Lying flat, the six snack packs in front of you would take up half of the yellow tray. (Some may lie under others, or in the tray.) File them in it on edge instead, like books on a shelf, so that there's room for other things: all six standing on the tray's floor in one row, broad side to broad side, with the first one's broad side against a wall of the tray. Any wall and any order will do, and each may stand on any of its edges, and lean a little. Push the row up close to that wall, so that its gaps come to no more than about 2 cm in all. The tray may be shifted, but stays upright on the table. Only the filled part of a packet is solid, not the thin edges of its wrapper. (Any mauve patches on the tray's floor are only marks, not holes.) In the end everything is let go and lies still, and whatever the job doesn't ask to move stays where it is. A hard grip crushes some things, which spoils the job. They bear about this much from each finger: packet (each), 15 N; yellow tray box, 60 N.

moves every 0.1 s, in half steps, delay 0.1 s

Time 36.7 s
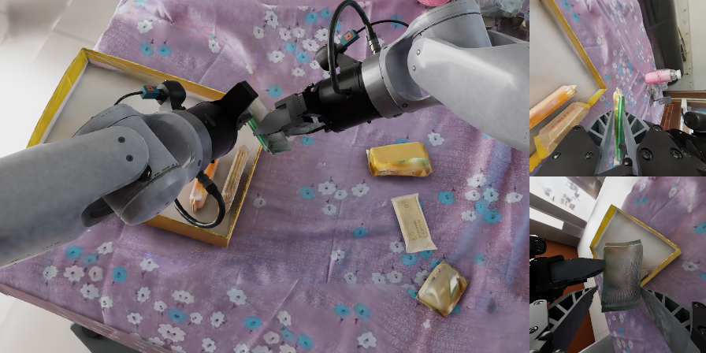C567 R510678341425566493559571539060e592602284 L504678347545568558560429537012e406628271

R563490515513484493500 L486504499499510512500
R565506515517476491500 L480508498496516518500
R561512515519474490500 L476504504498518520500
R557514513521472490500 L474506502498520522500
R557516513521472490500 L474508502496520524500
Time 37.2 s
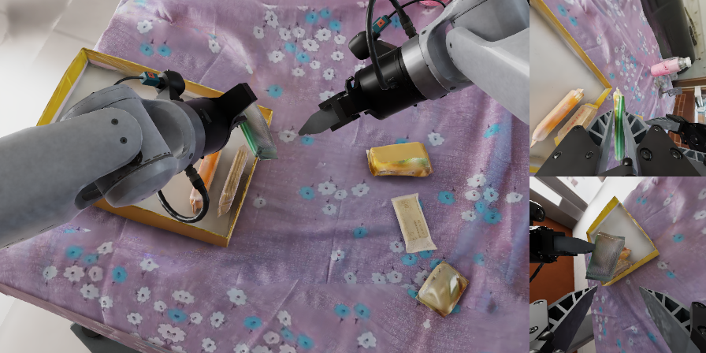C567 R523677342431571488554562557060e592598284 L501679346543574552571437531012e405625272

R557516513521472490500 L474506502496520524500
R557516511521472490500 L478504502498520522500
R559516511519472490500 L478506500498520522500
R559516511519472490500 L478506500498522524500
R559518513521470490500 L478506502498522524500
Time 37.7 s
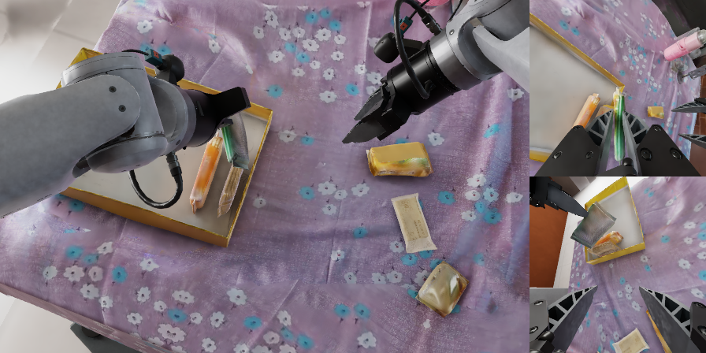C567 R537681344440579485539545580060e589597286 L495681345536584541587454517012e406620276

R559518511521470490500 L478504502496520524500e513494513
R559518509519472490500 L478506500496520524500e515496513
R559518507519472490500 L482504501498522520500
R559518509519472490500 L478504502498522522500
R559518507519472490500 L476506502498520524500
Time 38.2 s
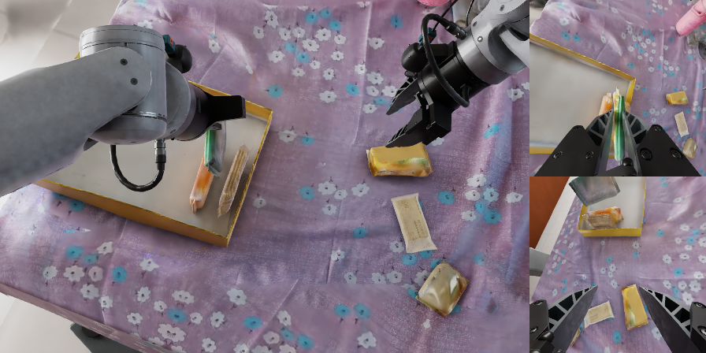C567 R551685347451586486516525595060e588597287 L490682344525591532597474499012e410617279

R561518507519472488500 L478506500496520524500
R553526506517474491500 L478506500496522524500
R547530508517478493500 L478504500498522522500
R530548502513484493500 L480508500498520520500
R518552499508488495500 L482512501497516518500
